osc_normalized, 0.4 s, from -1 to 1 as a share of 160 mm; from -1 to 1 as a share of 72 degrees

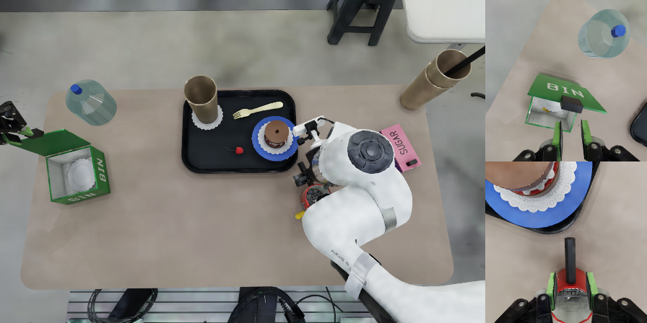R 477 -193 102, 11 4 -99, 39 -92 0, 40. L 535 471 263, 15 -7 -99, 57 -81 15, 26. Camera 314 -17 875, 25 1 -97, -1 -100 -1

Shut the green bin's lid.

[0.000, 0.000, 0.000, 0.000, 0.000, 0.000, 0.09, 0.255, 0.057, -0.046, 0.068, 0.089, -0.256, 0.41]
